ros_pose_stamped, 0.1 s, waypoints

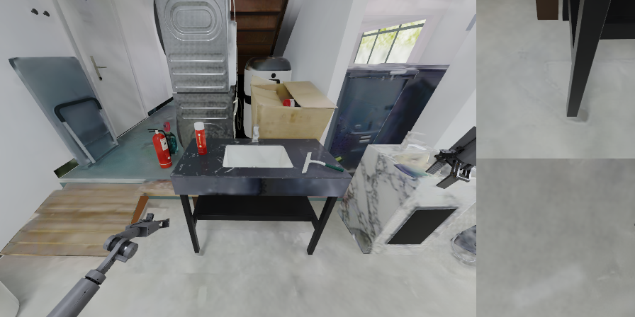R 524 -728 177, 9 17 -98, 88 -47 0, 81. L 617 413 -173, 77 -3 -64, -4 -100 1, 81. Base. Camera 55 -1 560, 85 0 -53, 0 -100 0
right_pose: {position: {x: 0.5238, y: -0.7276, z: 0.1771}, orientation: {x: -0.853, y: -0.513, z: -0.083, w: 0.049}}
right_gripper: {position: 0.0806}
left_pose: {position: {x: 0.6167, y: 0.4134, z: -0.1730}, orientation: {x: 0.906, y: -0.014, z: 0.423, w: 0.012}}
left_gripper: {position: 0.0806}
base: {forward: 0.0000, left: 0.0000, turn_left: 0.000}

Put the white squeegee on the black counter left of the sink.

right_pose: {position: {x: 0.5239, y: -0.7275, z: 0.1771}, orientation: {x: -0.853, y: -0.513, z: -0.083, w: 0.047}}
left_pose: {position: {x: 0.6169, y: 0.4137, z: -0.1728}, orientation: {x: 0.906, y: -0.014, z: 0.423, w: 0.012}}
base: {forward: 0.0131, left: 0.0076, turn_left: 0.000}
